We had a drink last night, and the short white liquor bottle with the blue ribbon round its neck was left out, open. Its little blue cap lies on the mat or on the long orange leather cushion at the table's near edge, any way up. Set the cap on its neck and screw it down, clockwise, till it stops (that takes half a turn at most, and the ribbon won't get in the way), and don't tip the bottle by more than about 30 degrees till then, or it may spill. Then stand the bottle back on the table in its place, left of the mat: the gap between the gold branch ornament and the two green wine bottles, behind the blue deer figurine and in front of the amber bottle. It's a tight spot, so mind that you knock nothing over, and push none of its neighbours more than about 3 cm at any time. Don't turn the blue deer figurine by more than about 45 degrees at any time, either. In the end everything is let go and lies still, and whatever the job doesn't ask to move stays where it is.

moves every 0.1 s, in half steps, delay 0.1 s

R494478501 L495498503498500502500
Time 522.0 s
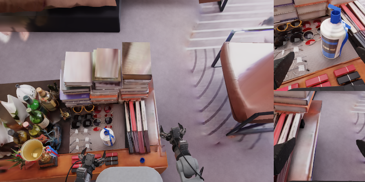C565 R552825354486555583599500516101e579775202 L450829321514558580599499484100e422752177

R488456499500498500500 L489496504496502501500
R461450499500492500500 L488490510496502501500
R441460497498488498500e527500518 L488490510e473500510
R427466498497486497500e529504527 L492490508498502500500e473500510
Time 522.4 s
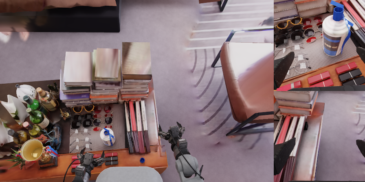C565 R546818354484556581598499520101e580775203 L447829321514561578599500483100e420752178

R449476499498490500500 L497494505
R449484501500490500500 L496492507
R437494496497488497500 L494492507498500502500
R421490497496486499500 L492492506
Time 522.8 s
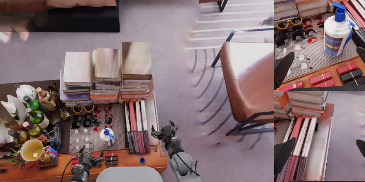C565 R534815353478558578596498528101e583776208 L446829321514563576598500482100e417752179

R445488500498490500500e518506531 L494490509
R447490498498490500500e523506534 L490492508496502501500
R437492496497488497500 L486492509494502501500
R419490496496486499500 L482484514496502501500
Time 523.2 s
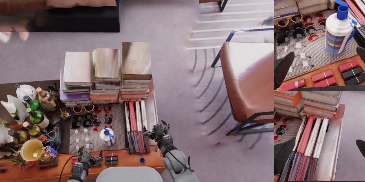C565 R523814352473561575594498535101e587777215 L444828322514566574598500481100e415753180

R445490498498490500500 L490490510e475500513
R448492496498488498500 L490488510498502502500e470500516
R433492495498486498500 L488490508493504503500
R421490497498484498500 L485488511493504503500
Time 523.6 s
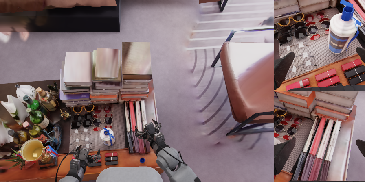C565 R510812352468562572591499542101e595777229 L442828322515570570598500480100e411753183

R448496496498488498500e540486587 L489486514
R449496497497488495500e530486587 L489488512498502500500
R439496499497488495500 L488490510494502501500e465496521
R421492497497484497500 L481488512493502503500e455494527
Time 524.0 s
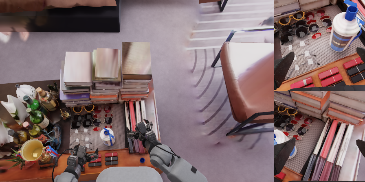C565 R499811351463564568587499549101e600775246 L439827324515573567598499479100e407754185

R448498496498490498500e507486577 L490488510
R451494499498490498500 L490490510498502502500
R439498497497488497500 L488492508494502501500e462490524
R424492499497486497500 L483488513493502503500e448486531
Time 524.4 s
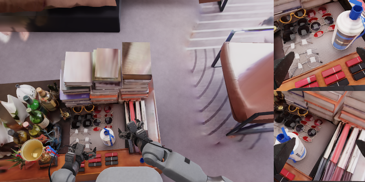C565 R486810350459566563583499555101e600774261 L437826325515576564597499478100e401753189

R449496499498490498500e493480576 L488488510
R451494501500490498500 L490488510498502502500
R439498497497486497500 L486492507496502501500e455480529
R429494496497486497500e467482581 L483488513496502501500e442474538
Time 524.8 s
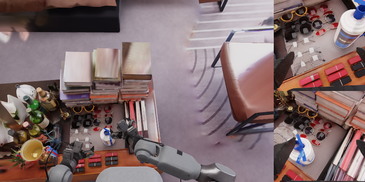C565 R474809349454568557578500562101e595771275 L434824326515578561597499477100e394750194

R454494504498492498500e480476569 L488492508
R461496501498492498500 L490496506496502501500
R463500500498492498500 L490496506e460478530
R462498498498492498500 L490494508498502502500e453468537
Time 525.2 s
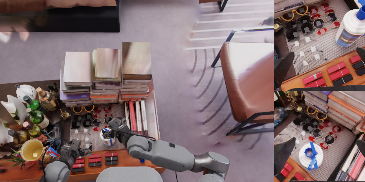C565 R465807349452569554574500567101e591768286 L432823328516580559597499476100e387747199

R470500497498494498500e489472551 L492502500
R477498501e492468552 L494504499496500501500
R483500502500496498500 L494504499e467472527
R484500500 L493500503e457462535
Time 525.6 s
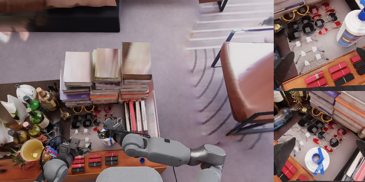C565 R460807349451570552572500569101e588765294 L431822328515580557597499475100e381743203

R484500498e494474536 L495504497497502503500
R484500498498496500500e496464544 L497506495
R485500501 L496502499496502499500e471468530
R491500504 Le463458539
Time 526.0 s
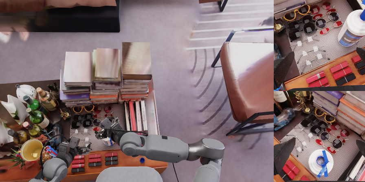C565 R457807349450570550571500570101e587761299 L431822328516581556597499474100e376738208

R494502499e499480522 L494504499
Re503478521 L499508494
R503502503 L498506498
R504504501 L496504499
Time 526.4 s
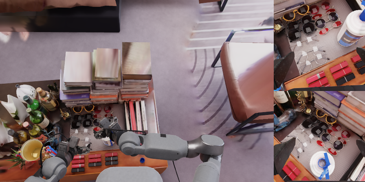C565 R456807348449570550571501571101e586758302 L430822328516582555596500474100e372734212

R504504501
R503502503
hold
hold
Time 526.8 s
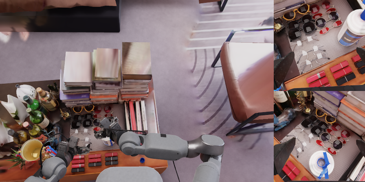C565 R456807349450571550571500571101e587758301 L430822328515582555597499474100e372734212

hold
R520516486498500498494
R537532473497500497494
R546540461497498497485e542474497
R545540457495498497488e541466501
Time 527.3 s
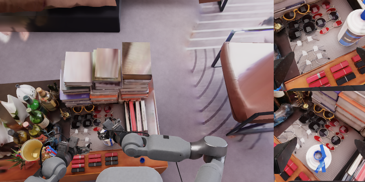C565 R463812345451572549571501570093e591757300 L430823328515582555597499474100e372734212

R548540460495498495492
R531526470
R532528468497498497489
R537532463497498497489e528480494
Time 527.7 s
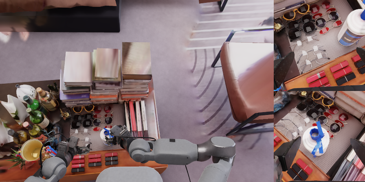C565 R471819340453575547571500571083e598753298 L430823328515582555597499474100e372734212

R548542458495500495492e533476491
R531528470
R529526470498498498489
R538532466497498497489
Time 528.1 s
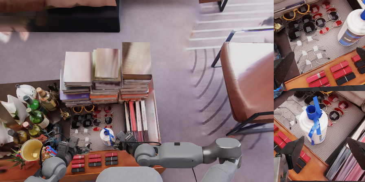C565 R479825334455576546571499570073e604750296 L430823328515582555597499474100e372734212

R549546454493500496492
R531528470
R530528468497498497489
R537532465497498497489e522488482
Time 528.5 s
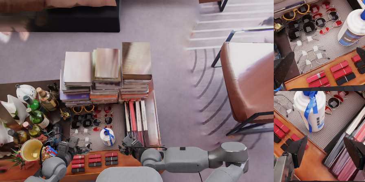C565 R487832328457579544571499571063e609748291 L430823328515582555597499474100e372734212

R549544456495500497492
R534530469
R532530468495498497500
R537532465
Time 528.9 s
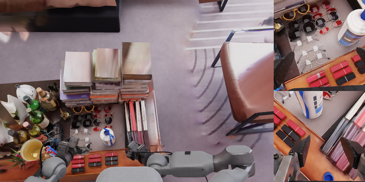C565 R495839322459581541571500571055e613747287 L430823328515582555597499474100e372734212

R550544458495500495500
R536534467495500497500
R533530473497500497500
R542536470497500497500
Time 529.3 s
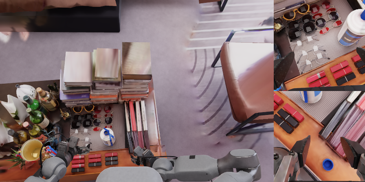C565 R503845317460583540571500571055e617745283 L430823328515582555597499474100e372734212

R550544460495500495500
R537532471e514500472
R527526473497500497500e512502476
R525524479
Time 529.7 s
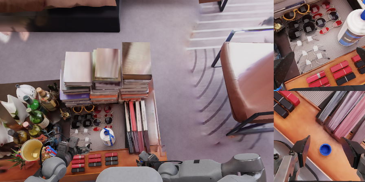C565 R511852310463585538571500571055e620744279 L430823328515582555597499474100e372734212

R524520483497500497500
R520518482
R514514485
R513514487
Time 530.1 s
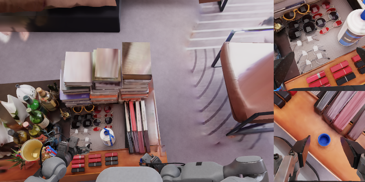C565 R515856308464586537571500571055e621744277 L430823328515582555597499474100e372734212

R513512489
R510510490498500500500
R508510490
R508510490
